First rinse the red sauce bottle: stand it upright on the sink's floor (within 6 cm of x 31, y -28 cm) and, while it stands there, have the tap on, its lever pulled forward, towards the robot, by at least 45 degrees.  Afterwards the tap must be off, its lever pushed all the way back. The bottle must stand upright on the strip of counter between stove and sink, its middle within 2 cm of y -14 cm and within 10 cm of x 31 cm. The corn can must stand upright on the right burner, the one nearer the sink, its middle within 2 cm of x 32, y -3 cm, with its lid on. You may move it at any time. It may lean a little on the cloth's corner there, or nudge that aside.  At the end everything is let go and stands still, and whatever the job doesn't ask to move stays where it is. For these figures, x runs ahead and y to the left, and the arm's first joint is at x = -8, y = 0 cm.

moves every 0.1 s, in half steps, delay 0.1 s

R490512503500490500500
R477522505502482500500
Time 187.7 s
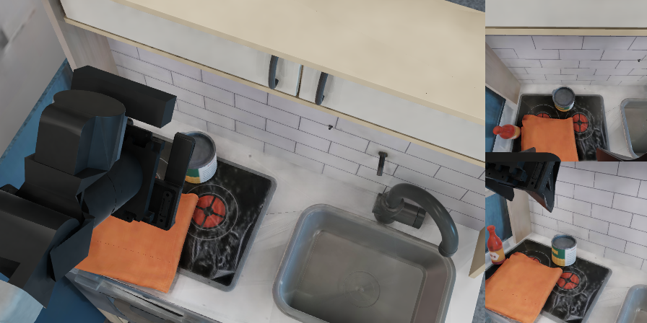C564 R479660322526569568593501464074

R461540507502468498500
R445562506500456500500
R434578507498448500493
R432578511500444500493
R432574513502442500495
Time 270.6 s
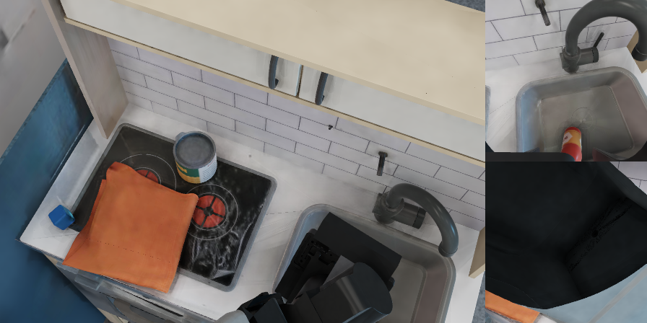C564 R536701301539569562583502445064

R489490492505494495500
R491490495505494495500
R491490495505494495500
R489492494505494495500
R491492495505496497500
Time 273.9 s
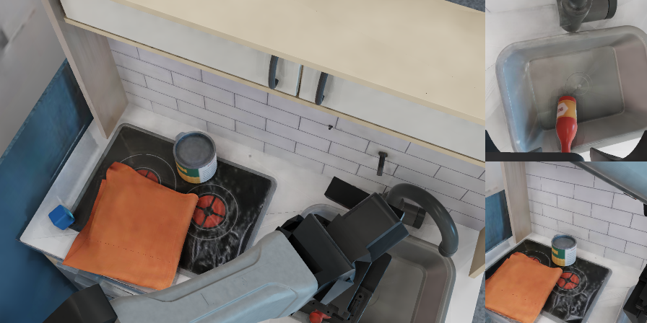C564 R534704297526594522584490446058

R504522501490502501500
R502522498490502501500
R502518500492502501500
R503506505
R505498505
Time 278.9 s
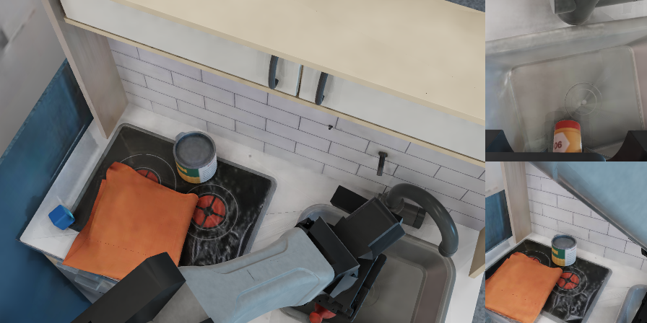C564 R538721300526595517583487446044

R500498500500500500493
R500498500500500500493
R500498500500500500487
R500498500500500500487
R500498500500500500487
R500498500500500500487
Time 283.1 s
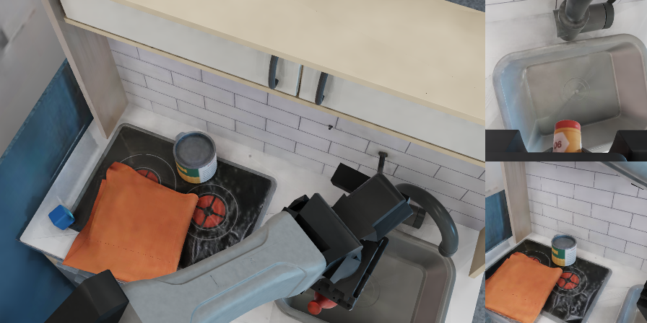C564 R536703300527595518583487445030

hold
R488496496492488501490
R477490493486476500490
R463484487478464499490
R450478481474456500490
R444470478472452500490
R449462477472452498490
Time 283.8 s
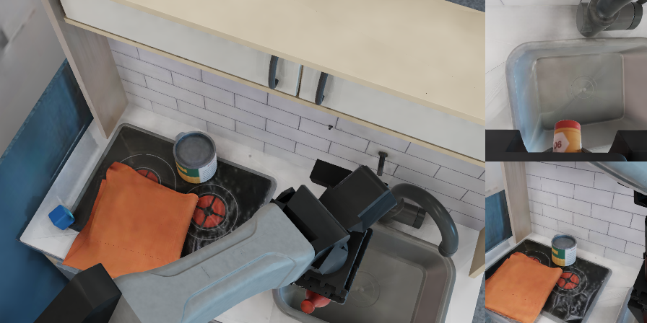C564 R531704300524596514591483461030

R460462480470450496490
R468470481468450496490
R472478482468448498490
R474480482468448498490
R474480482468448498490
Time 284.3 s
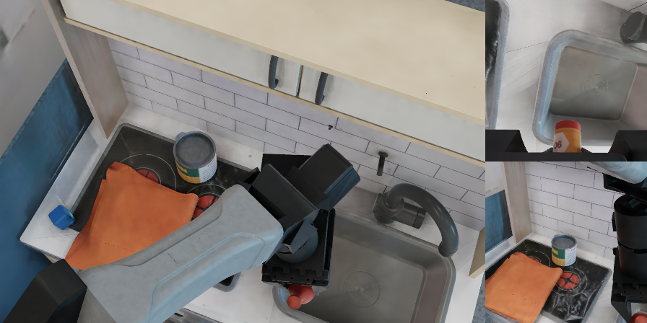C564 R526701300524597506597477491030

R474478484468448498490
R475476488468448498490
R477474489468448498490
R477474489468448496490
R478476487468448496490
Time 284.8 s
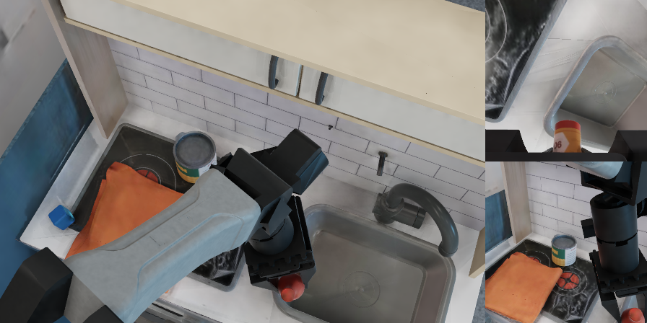C564 R523701301525597498594476524030

R478476487468446498490
R481474491468446498490
R481474491468448496490
R481474493468448496490
R481476491468448496490
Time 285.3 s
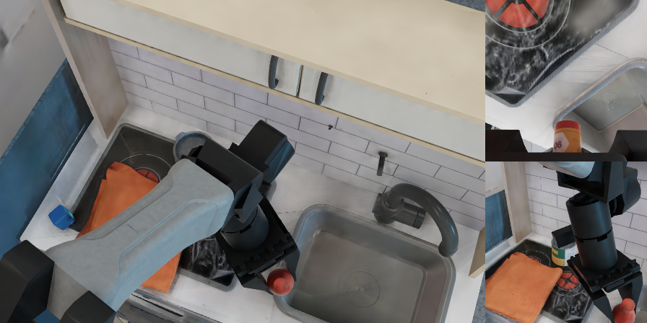C564 R519700301529595490582481554030

R483476494468448498490
R485476494468448496490
R486478496468446496490
R488486500470450496490
R491492505474458496490
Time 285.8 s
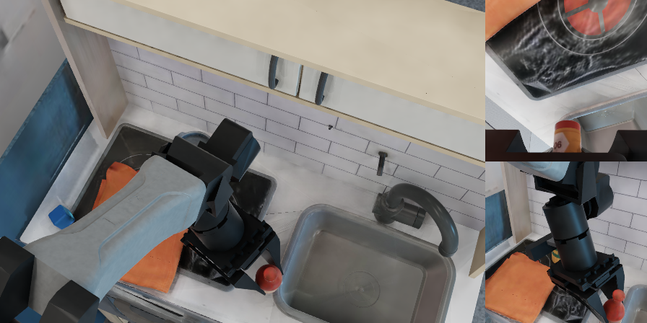C564 R515700302534593483562492578030

R495494509480464497490
R499494508486474498490
R499498510488476498490
R500502512488478496490
R500506514488478496490
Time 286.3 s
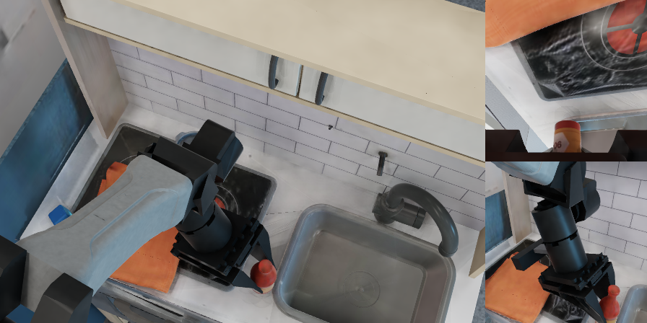C564 R514701303537591481550498587030

R498510514488478498490
R501510510490482499490
R501510506490486499490
R501508504492490501490
R501506504492492501490
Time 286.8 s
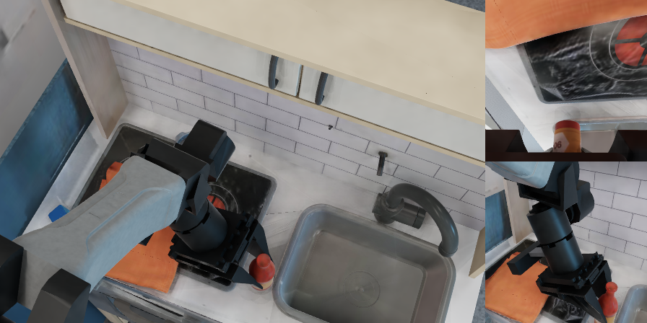C564 R514701305540590481544499590030

R499508504494492501490
R499508504494492501490
R500506502494494501490
R500506502
hold
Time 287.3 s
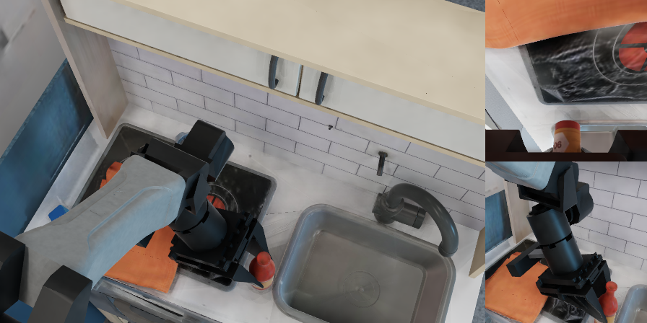C564 R514702305540590480541502591030

hold
R500496500
R500496500
R500496500
R500496500
R500496500
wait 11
R500502502
R498508502
R497512504
R497518504
R495524503
R498524502
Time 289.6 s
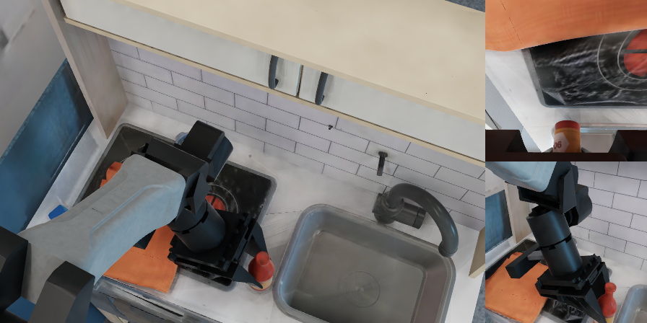C564 R514702305540590480540503592030

R498524502
R498524500
R498524498
R498524498
R498524498
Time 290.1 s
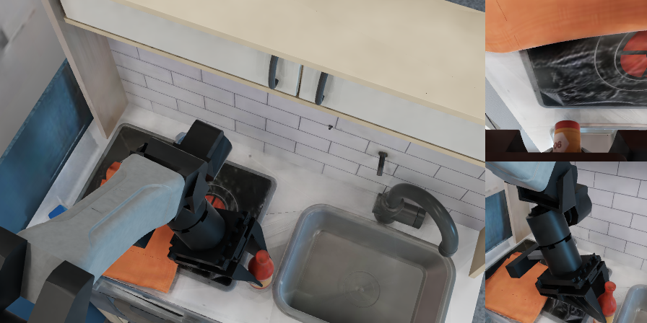C564 R514703306540590481540502592030

R496522497
R496516497
R498508498
hold
hold
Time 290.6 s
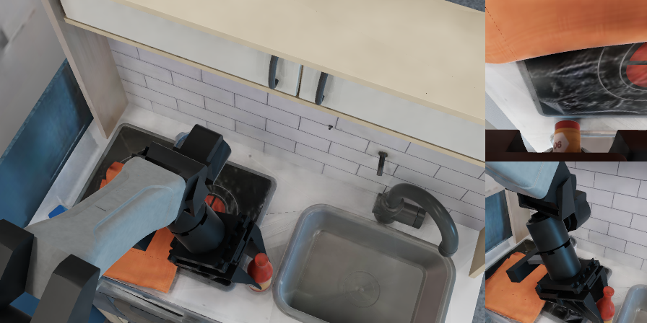C564 R514705305540589480540502591030

hold
R498502500500500502540
R498502500500500502540
R498502498500500502535
R498502498500500502514
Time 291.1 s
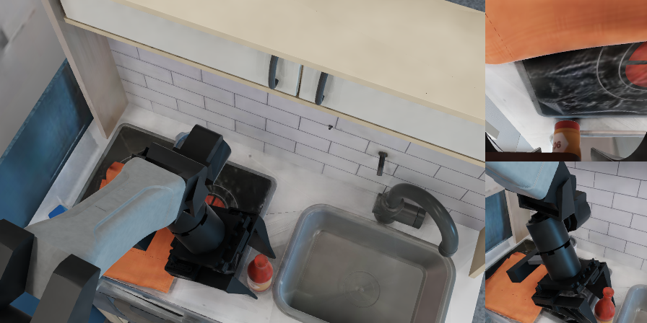C564 R514705305540589480541502591073

hold
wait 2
R483494506
R466486509
R445476517
R431468517
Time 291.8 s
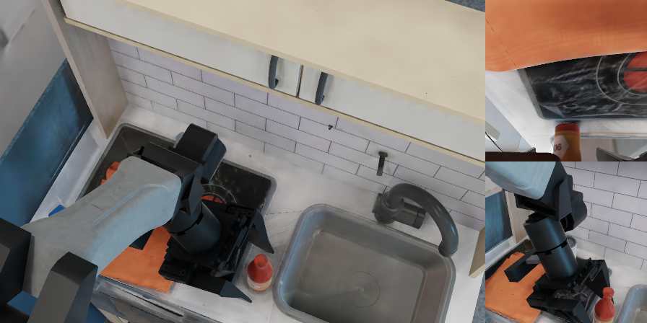C564 R510705307541589480540502592073

R433460515504504503500
R443454514510510501500
R460452515523522505500
R468450516535530509500
R473448517543536510500
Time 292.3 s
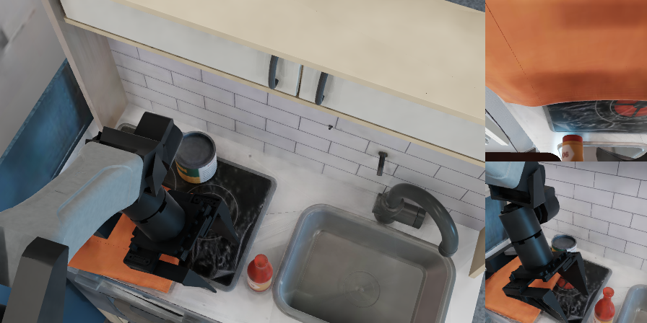C564 R500704309537591481544501590073

R473446520549538511500
R473448522551538513500
R472452524551538513500
R474454525550540515500
R478458525553540513500
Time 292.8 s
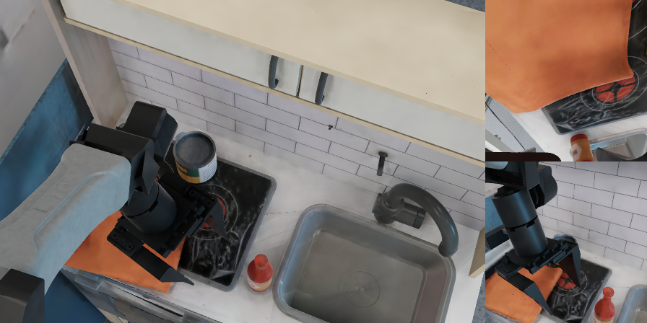C564 R494700310528596495563486577073

R480458526553542513500
R480460526555542514500
R479464523553540513500
R481468522550540515500
R482468526550540515500
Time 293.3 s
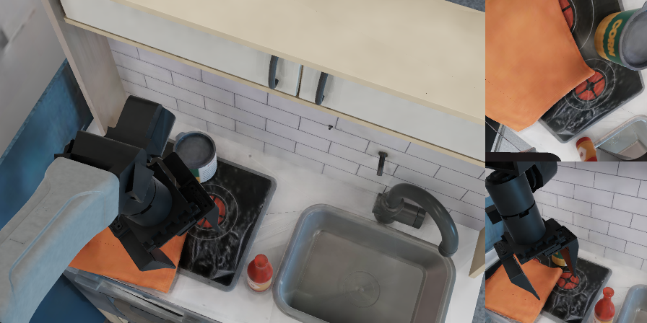C564 R490696314522596515580474554073

R486466528552540515500
R486466530553540513500
R487464533553540513500
R489464537553540513500
R493462537553540513500
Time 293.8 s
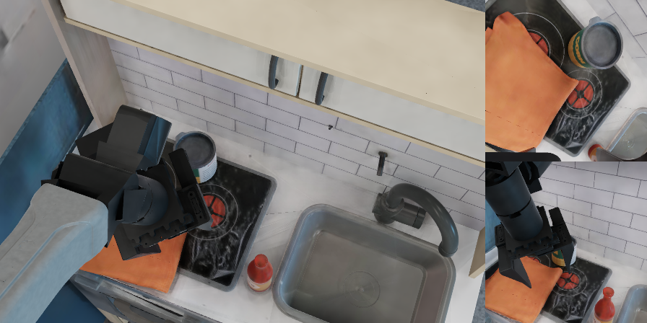C564 R486695317520592534592471527073

R495462538553540513500
R496460540555542514500
R498460542555540514500
R500460542555540514500
R500458544555540514500
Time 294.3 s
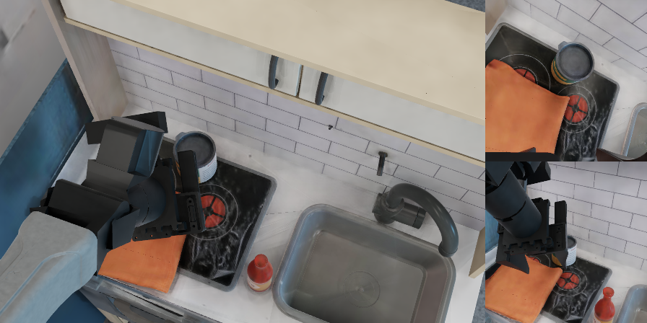C564 R484694322523583551597475497073

R502456543555540514500
R502454543555540514500
R504454543555542512500
R506454543555542510500
R508456542555542510500
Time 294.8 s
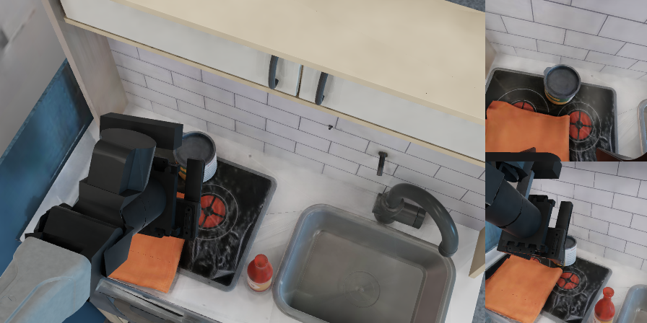C564 R483693328528571564595489470073

R509458550546534506500
R512460556538528501500
R517466563529520498500
R520484557519514497500
R521490549510510497500
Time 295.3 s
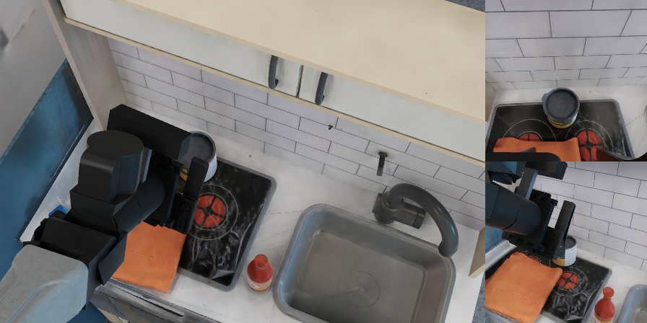C564 R483694335534562570590499457073

R520476547513508494500
R520460547515508492500
R518458545515506492500
R519464541513506494500
R517470539511506493500
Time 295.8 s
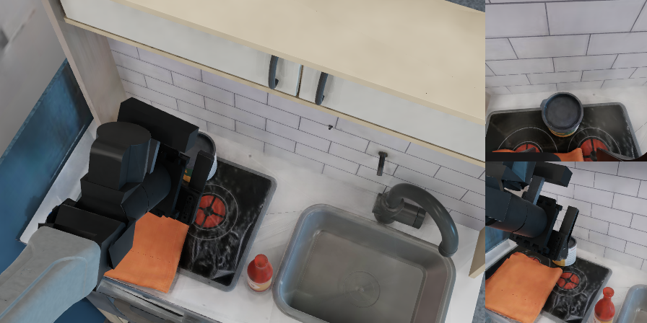C564 R484696340535562570589500455073

R517472537511506493500
R517472537511506493500
R516468532511504493500
R514464528511504493500
R513462524511504493500
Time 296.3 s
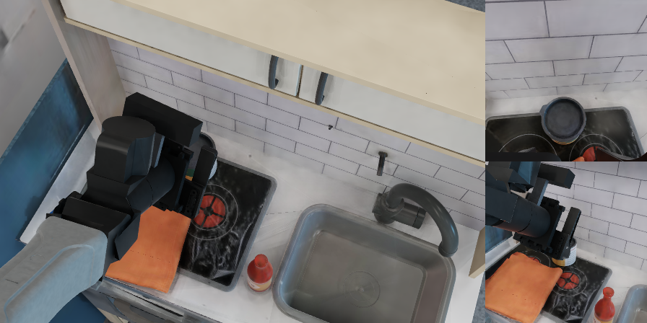C564 R485698342535562570589500455073

R513462524511504493500
R513462522511504493500
R511468520509504495500
R507480511505504497500
R502492502
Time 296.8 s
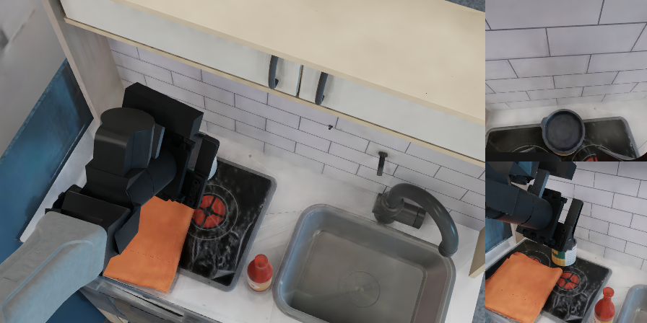C564 R486693345538557573589500454073

hold
R501502496
R501502496
R499502496
R498502498
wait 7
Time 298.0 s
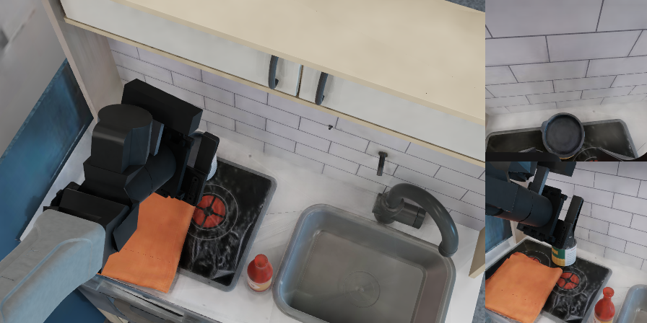C564 R486693345539557572588500453073

hold
R501514508
R503528521
R508542529
R511544534
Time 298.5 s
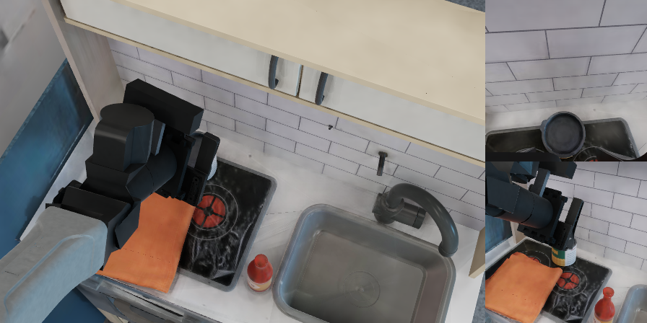C564 R486697346538560570588499453073

R512526532508500497500
R513510534513500496500
R515502534515500496500
R514504532513500496500
R514508528508500497500
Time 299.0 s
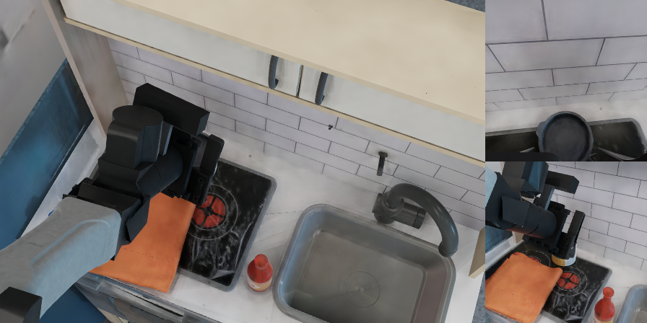C564 R487703349538560570588499453073

R513502524508500497500
R513500522508500497500
R513502522508500497500
R513506522508500497500
R511508520508500497500
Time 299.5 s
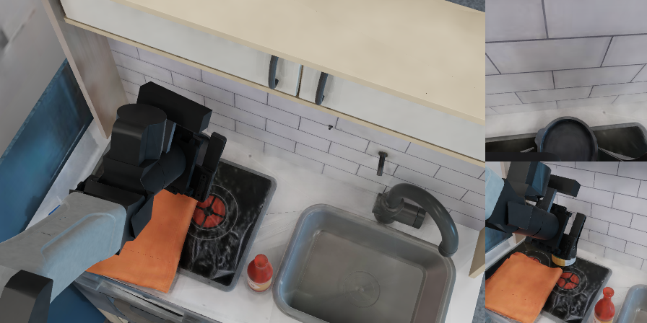C564 R488705351538560570588499453073

R512502516508500497500
R510496514508498497500
R509496511506498497500
R507496511506498499500
R507498511506498499500
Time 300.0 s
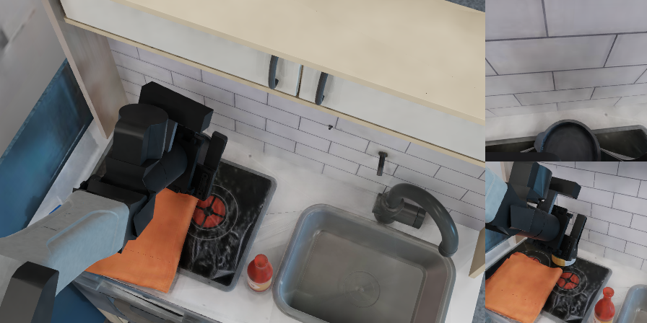C564 R488706352538559571588499453073

R505498509
R505500505
R504500503
R504502499
R500504498
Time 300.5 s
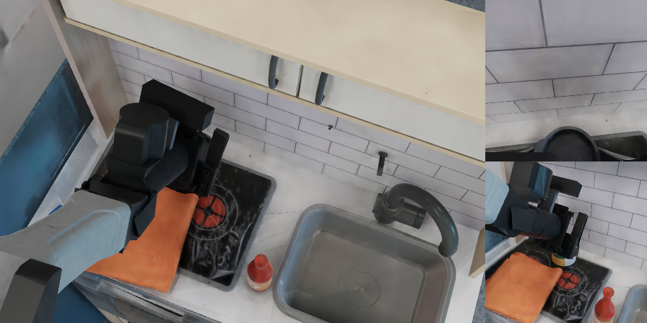C564 R489705354539557573588500453073

R498504498
R496504497
R498504498
R498504498
R499504496
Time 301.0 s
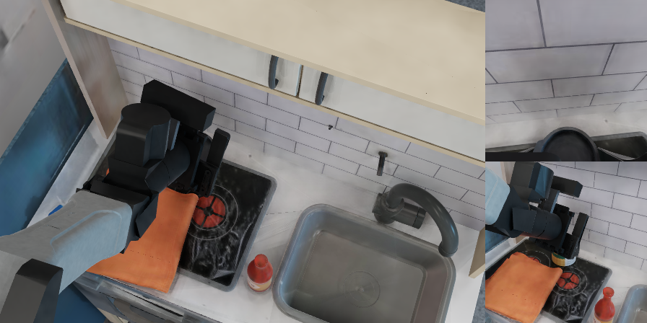C564 R489705354538557573588500453073

R499502496
R501502496
R501502496
R500502498
R498502498
R498502498
R498502498
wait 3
R498502498498500500493
R498502498498500500493
R498502498498500500487
R498502498498500500487
R498502498498500500487
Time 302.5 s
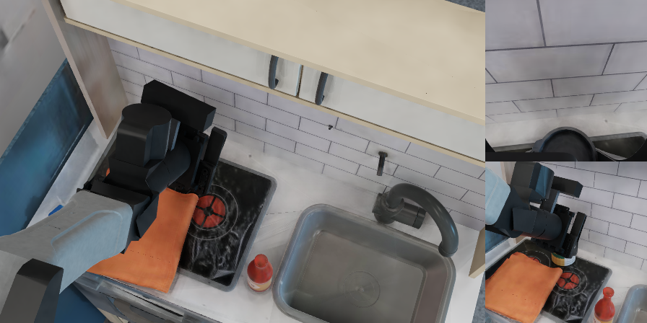C564 R489705354538557573589500454060

R498502498498500500487
R498502498498500500487
R498502498498500500493
R500502498500500500493
R499486496498500500493
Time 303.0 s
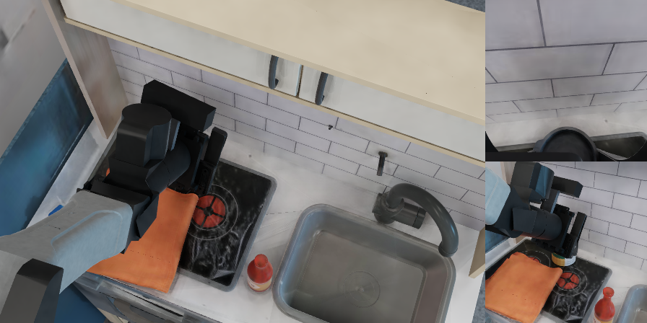C564 R489705354538557573589500454059

R499470494
R497456494
R497444494
R498446498
R503446506508500497490
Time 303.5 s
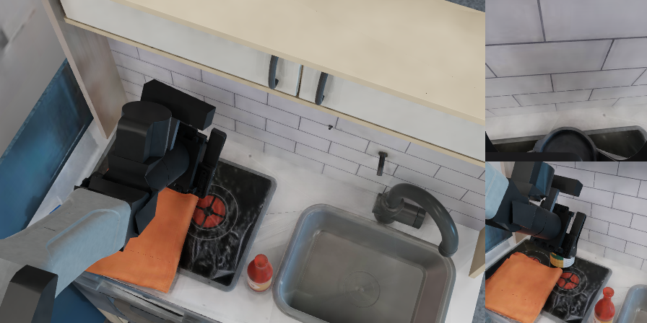C564 R488705351537562569589499454059

R504448513513502496490
R506448517515500496490
R505446519515502496490
R508446517515502496490
R505450519515500496490
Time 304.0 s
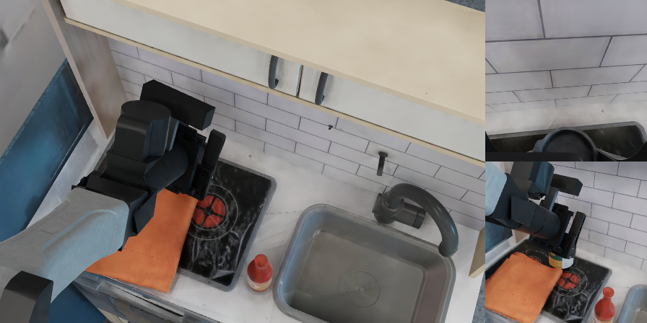C564 R488703351537562569589499454059

R506462515512502498490
R503482510506502499490
R501498506
R502502502
R504504503
